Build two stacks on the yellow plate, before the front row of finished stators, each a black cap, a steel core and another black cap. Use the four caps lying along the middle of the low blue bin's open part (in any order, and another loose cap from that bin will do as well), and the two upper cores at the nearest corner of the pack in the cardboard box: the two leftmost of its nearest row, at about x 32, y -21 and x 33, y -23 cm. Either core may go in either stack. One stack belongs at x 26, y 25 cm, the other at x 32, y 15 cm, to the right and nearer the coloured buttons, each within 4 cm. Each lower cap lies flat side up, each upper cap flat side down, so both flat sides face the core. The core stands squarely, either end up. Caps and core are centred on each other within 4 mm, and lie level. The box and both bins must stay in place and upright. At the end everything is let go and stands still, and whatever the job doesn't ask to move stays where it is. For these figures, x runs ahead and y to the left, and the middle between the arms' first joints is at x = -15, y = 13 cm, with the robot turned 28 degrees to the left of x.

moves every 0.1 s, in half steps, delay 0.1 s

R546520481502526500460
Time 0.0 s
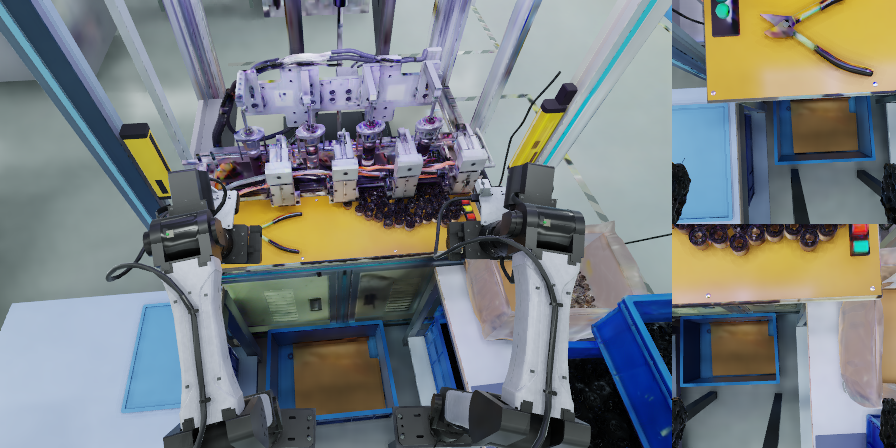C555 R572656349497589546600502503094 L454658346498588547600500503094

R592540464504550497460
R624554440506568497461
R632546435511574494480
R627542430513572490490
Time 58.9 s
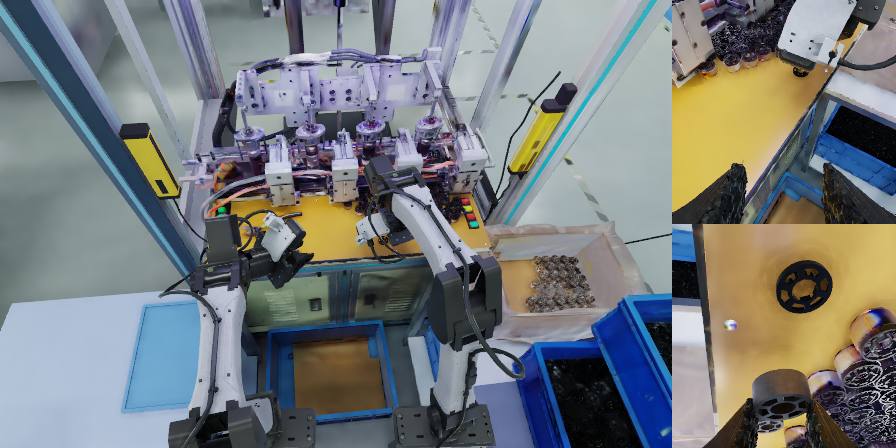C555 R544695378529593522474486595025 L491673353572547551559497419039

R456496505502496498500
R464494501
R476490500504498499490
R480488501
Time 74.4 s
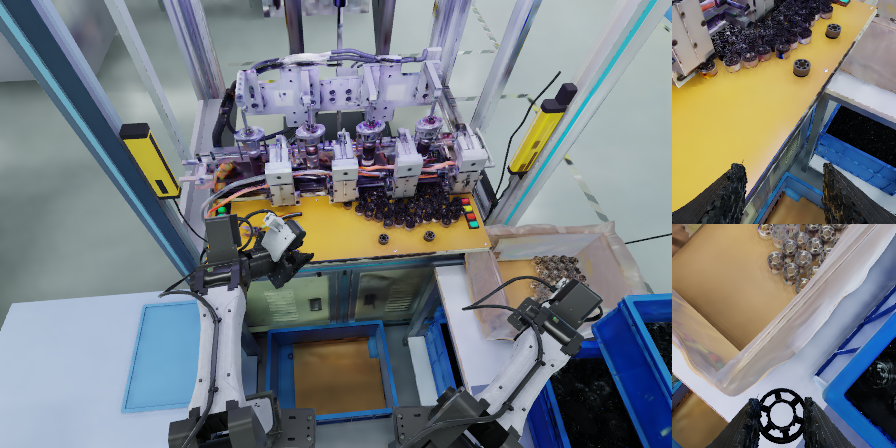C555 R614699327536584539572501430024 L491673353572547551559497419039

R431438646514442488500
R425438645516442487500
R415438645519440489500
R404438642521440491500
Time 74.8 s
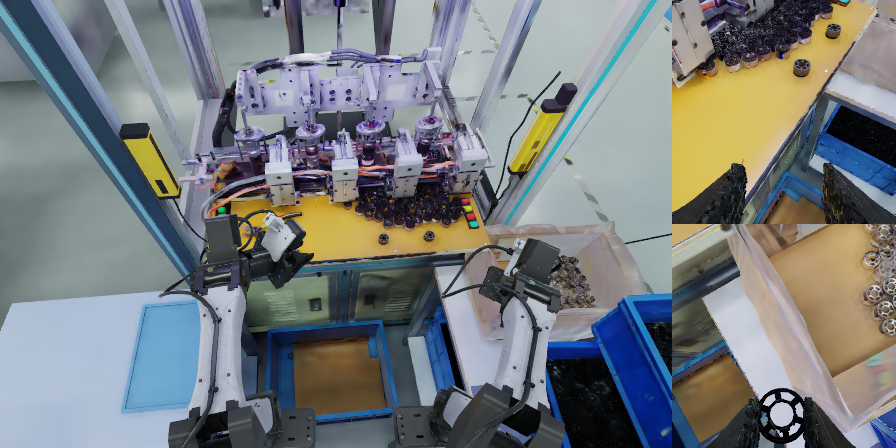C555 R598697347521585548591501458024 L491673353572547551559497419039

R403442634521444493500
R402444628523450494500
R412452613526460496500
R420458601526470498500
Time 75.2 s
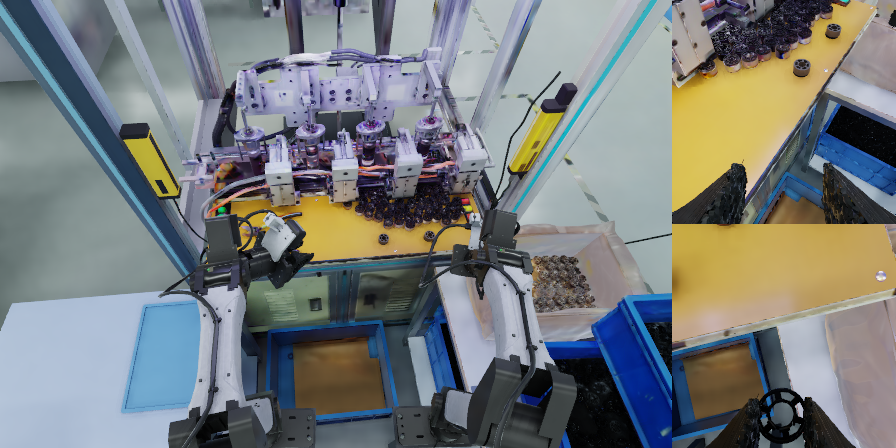C555 R581696362507586550599500485024 L491673353572547551559497419039

R440460584528482498500
R453460576528490500500
R470458567528496500500
R479458562526500500500
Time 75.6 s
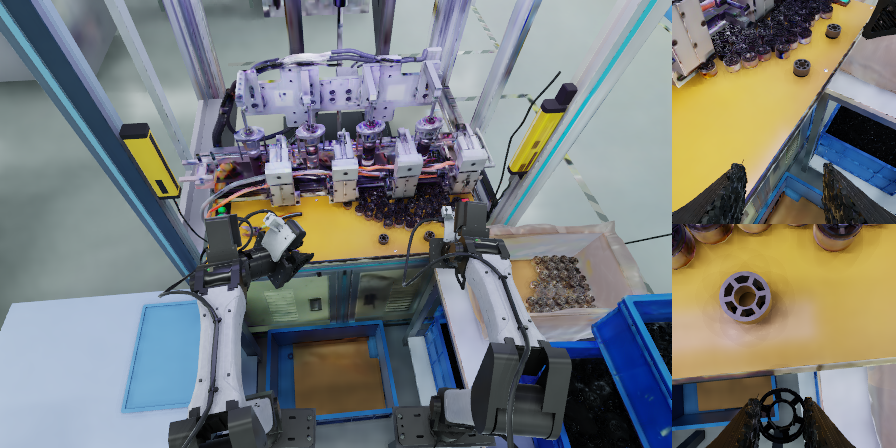C555 R569698368501586550600501498024 L491673353572547551559497419039

R490458556526502498500
R500454553526502498500
R506452550526502498500
R505454548526502498500
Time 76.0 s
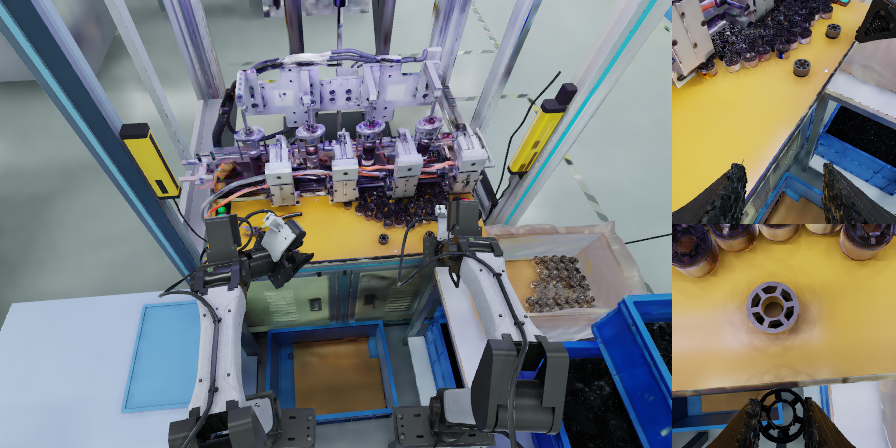C555 R567699369500586551600501499024 L491673353572547551559497419039

R505454548526502498500
R505454548524502498500
R505458544522502497500
R505464536518502497500
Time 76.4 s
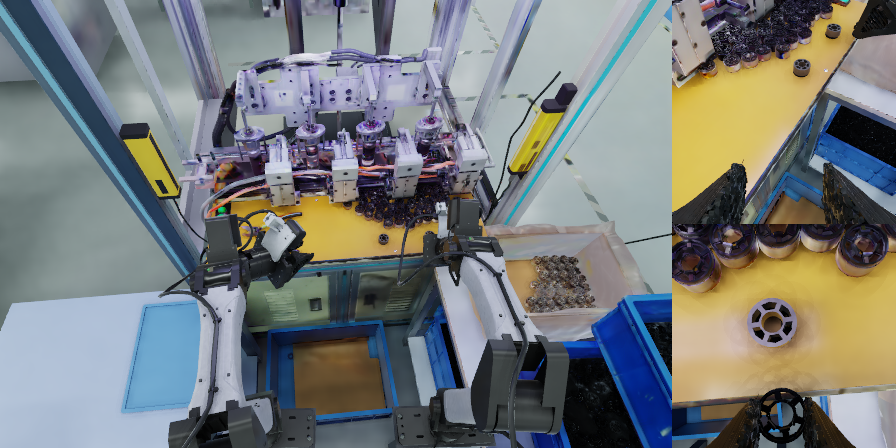C555 R567697371500584554600501499024 L491673354572547551559497419039

R504478524512502498500
R502490512506500499500
R501498504
hold
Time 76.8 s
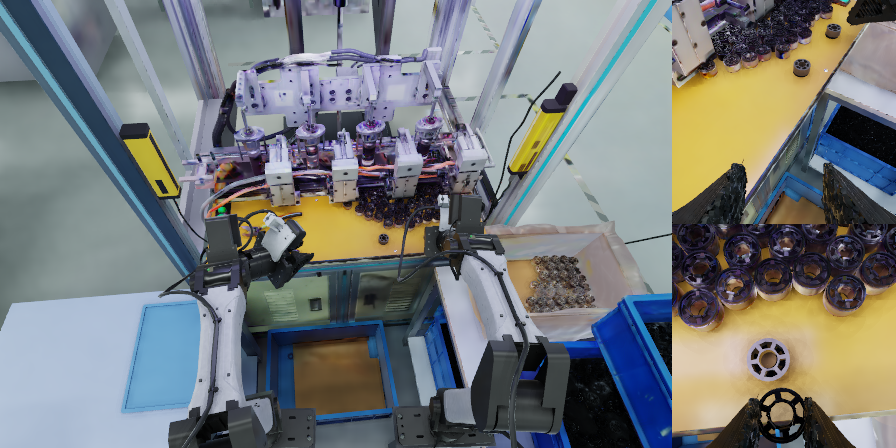C555 R568693375501580560600500498024 L491673354572547551559497419039

hold
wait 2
R499502504
R498502510
R495504521
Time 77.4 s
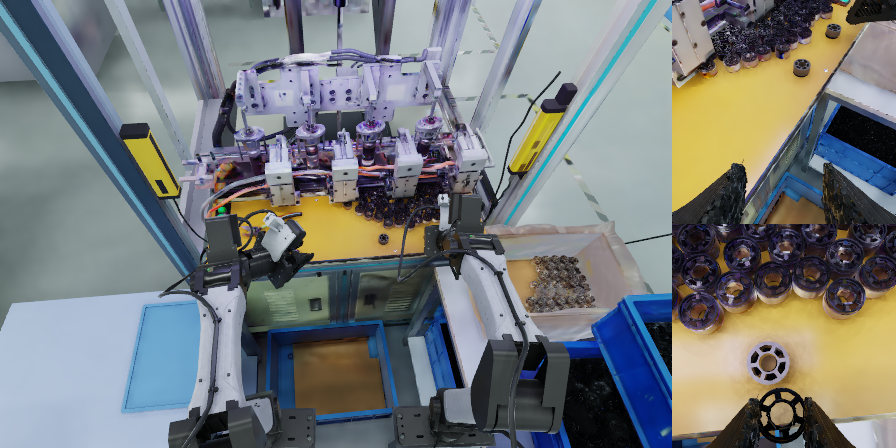C555 R568693376501580560600500498024 L491673354572547551559497419039

R494506525
R495504519
R495504517
R495502517
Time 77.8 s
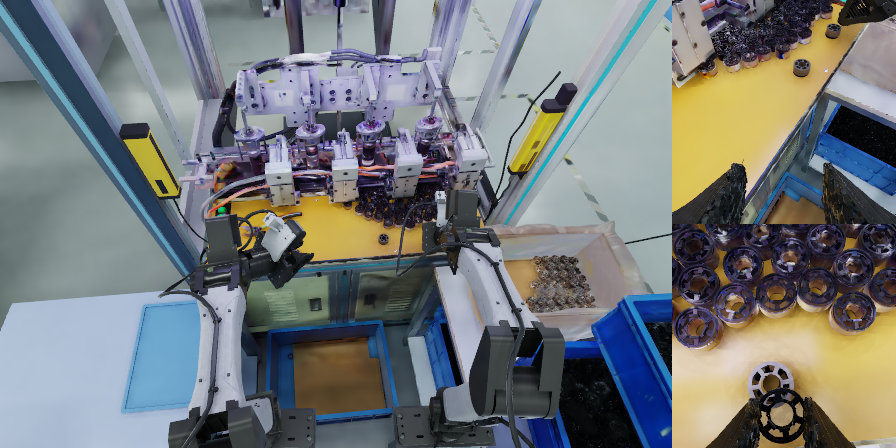C555 R567695379501581559600500498024 L491673354572547551559497419039

R495502517
R494504515
R494506513
R494504511
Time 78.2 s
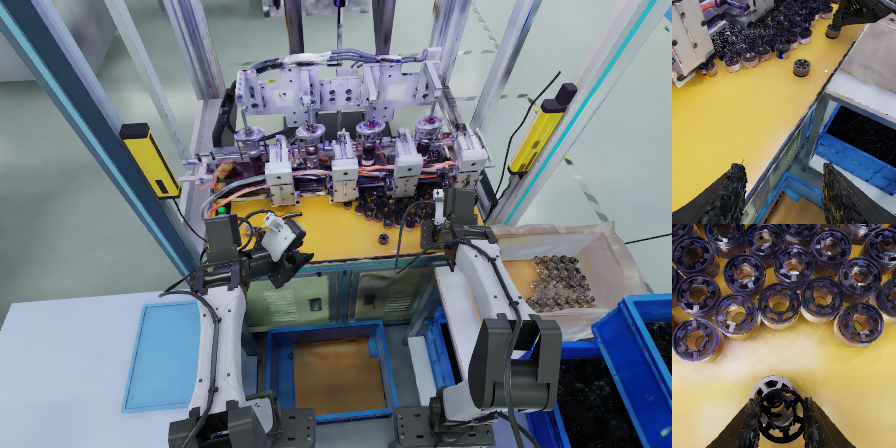C555 R567696381501581559600500498024 L491673354572547551559497419039

R493504507
R495500505
R496500503
R498504500
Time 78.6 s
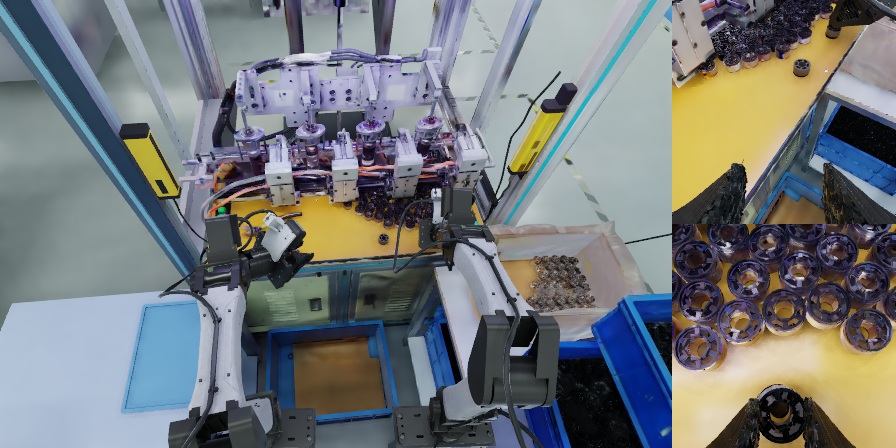C555 R566696382501580560600500498024 L491673354572547551559497419039

R498504500
R498508498
R498510498
R497510496
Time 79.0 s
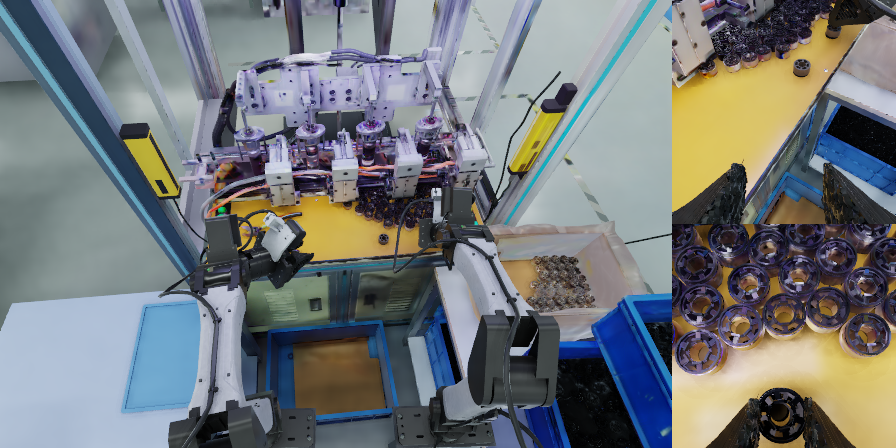C555 R566696382501580560600500498024 L491673354572547551559497419039

R497510496
R497512494
R497512494
R497512494
R497512494
R499512494
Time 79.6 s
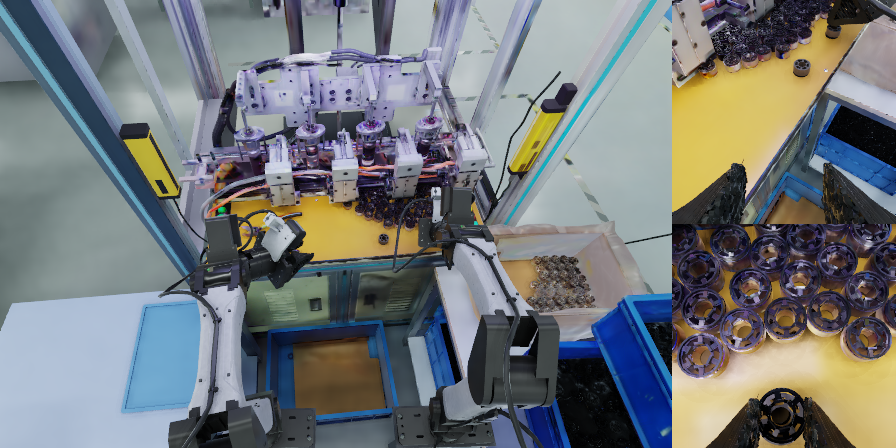C555 R566696383501579561600500498024 L491673354572547551559497419039

R499512494
R501510494
R501508494
R499504496
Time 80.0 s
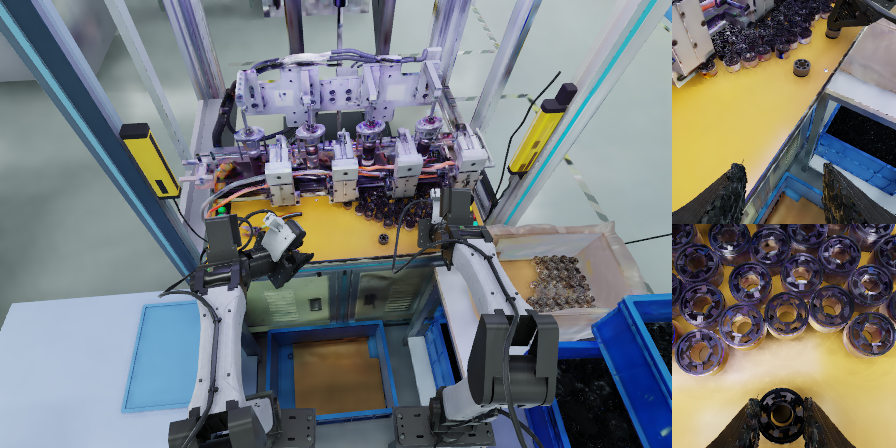C555 R566697382501580560600500498024 L491673354572547551559497419039

hold
hold
hold
R500498500500500500514
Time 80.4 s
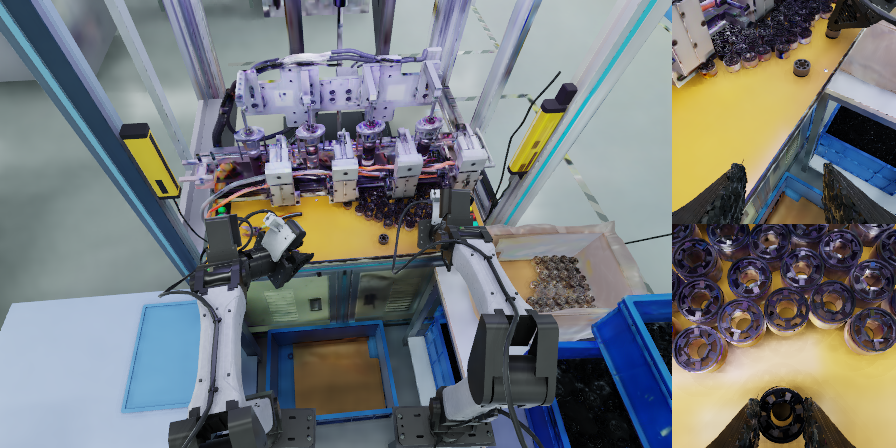C555 R566697382501580560600500498024 L491673354572547551559497419039

R500500500500500500512
R500486500500500500507
R500476498
R500458498
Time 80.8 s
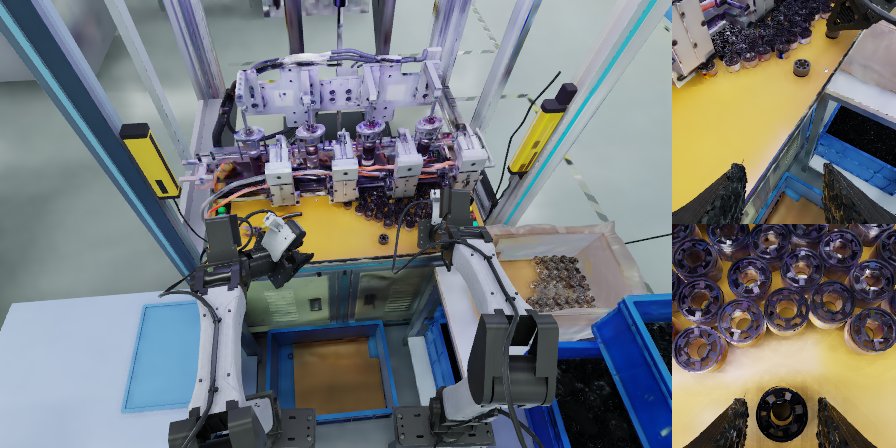C555 R566697382501580560600500498036 L491673354572547551559497419039

R502442498
R506422489
R511414476
R531416449498502500500
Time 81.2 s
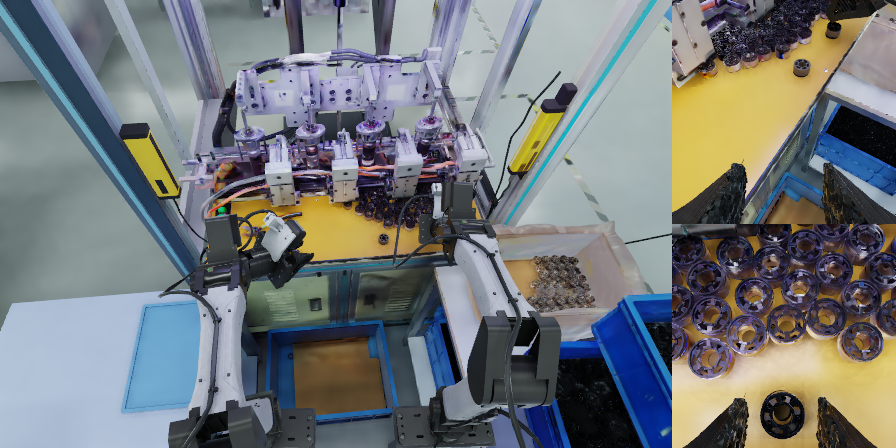C555 R565692383501580560600500498036 L491673354572547551559497419039

R548412430498506500500
R577426409498516500500
R594446399496522501500
R608476388494532501500
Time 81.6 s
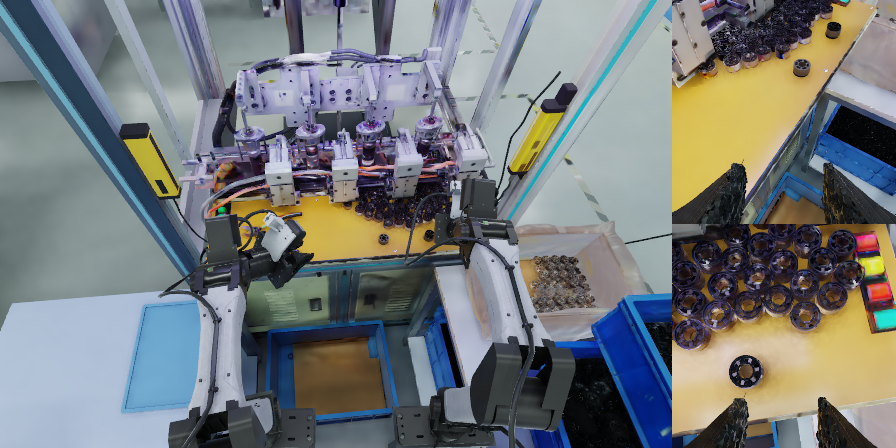C555 R575682375507580560599499490036 L491673354572547551559497419039

R613508379490538503500
R610530370487542506500
R603530369487542506500
R593524368489542506500
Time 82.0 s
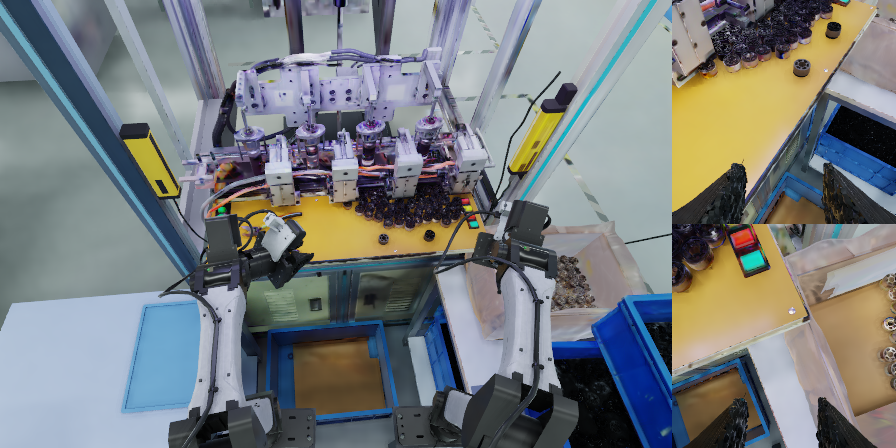C555 R596683357522582554594499465036 L491673354572547551559497419039

R587522365491542505500
R577524359493542507500
R569526356493540507500
R557526354495540509500
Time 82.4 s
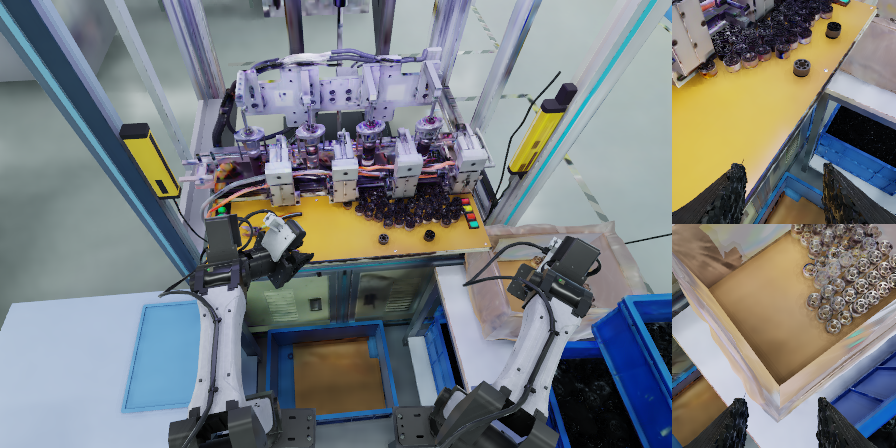C555 R615688335535584541579497438036 L491673354572547551559497419039

R549524357496540511500
R538526355498540510500
R532526353500540510500
R520528351500542512500
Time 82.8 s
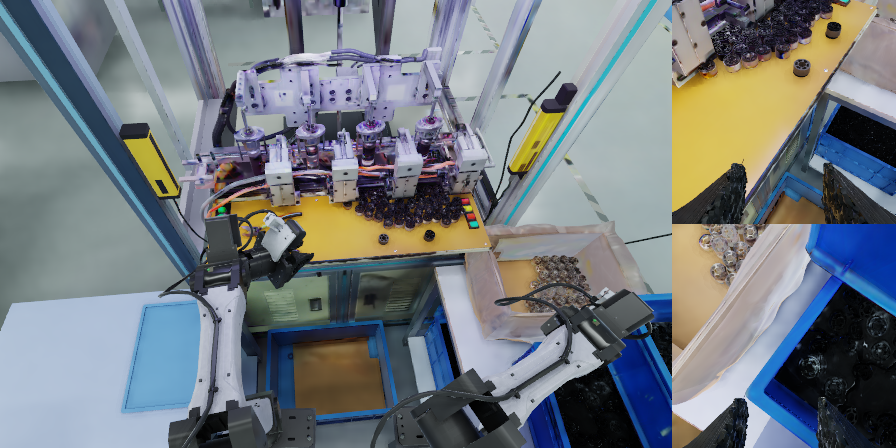C555 R628693309544586526556496417036 L491673354572547551559497419039

R516526356502542510500
R506526357503544510500
R503532360505544509500
R506542378507540509500
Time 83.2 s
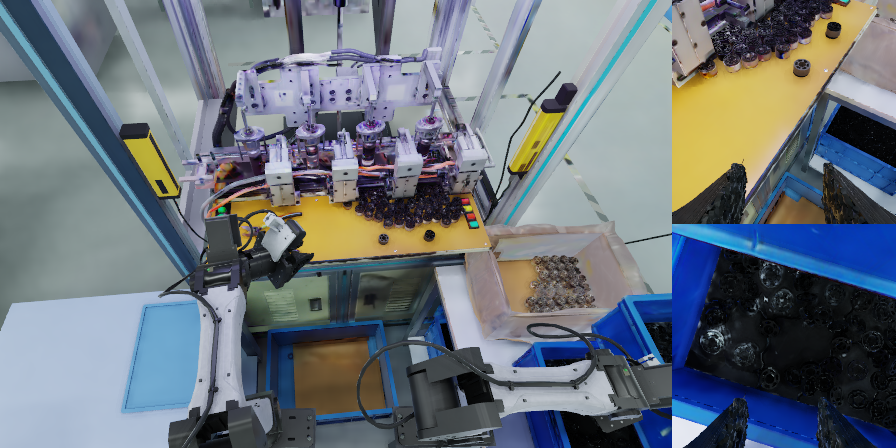C555 R633697281546588509526496403036 L491673354572547551559497419039

R510550395507536505500
R518562432506522501500
R523566454506514497500
R529568479505504493500
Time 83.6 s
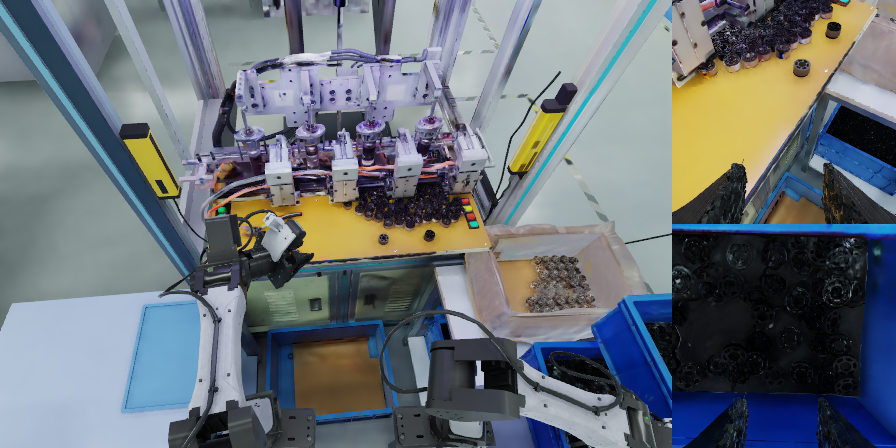C555 R633708264541591499503498400036 L491673354572547551559497419039

R535568491505500491500
R535566501504498489500
R533562503505496491500
R529536504504498489500
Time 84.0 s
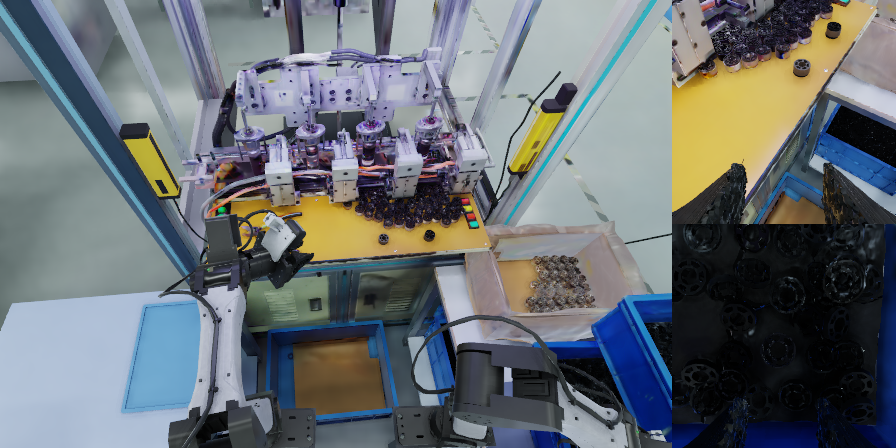C555 R635722261538592499501498400036 L491673354572547551559497419039

R525510502504498489500
R521492505504498489500
R513490506505498493500
R505494509507498495500
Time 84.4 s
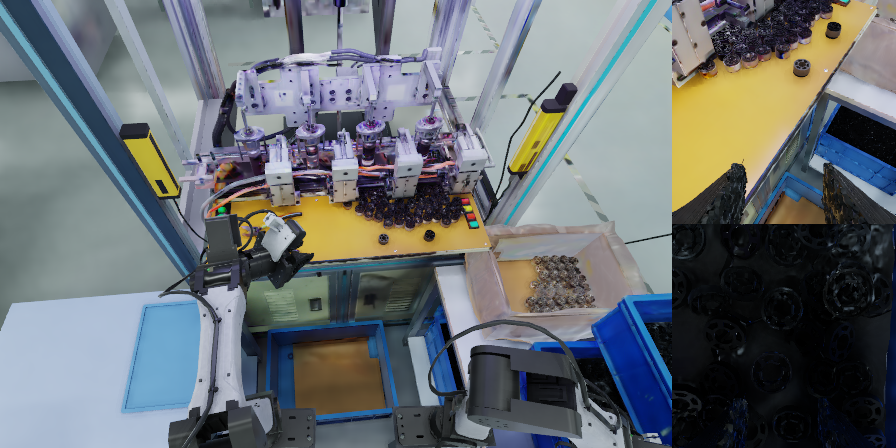C555 R637725261541591498501497400036 L491673354572547551559497419039

R503494510508498497500
R503496510508498497500
R501496506
R501496504
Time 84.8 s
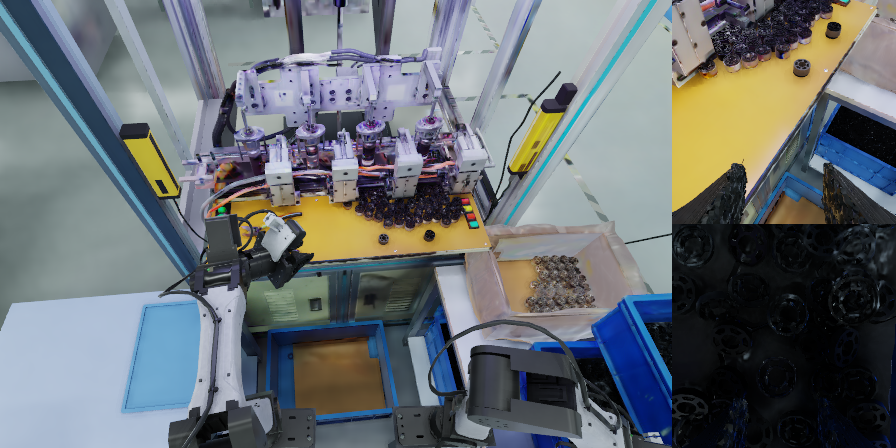C555 R638725262542591500502499400036 L491673354572547551559497419039

hold
hold
hold
hold
